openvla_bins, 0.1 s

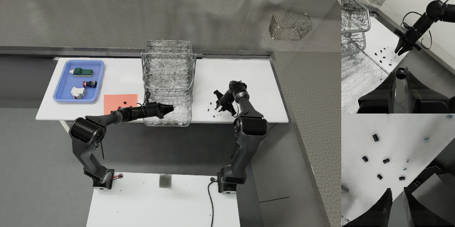R 270 -27 1038, -14 41 90, 56 78 -26, 16. L 1 -27 925, 94 -14 30, 33 40 -86, 14. Camera 978, 0 -48 -88

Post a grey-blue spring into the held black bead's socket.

130 130 133 125 134 134 41 128 128 128 128 128 128 0
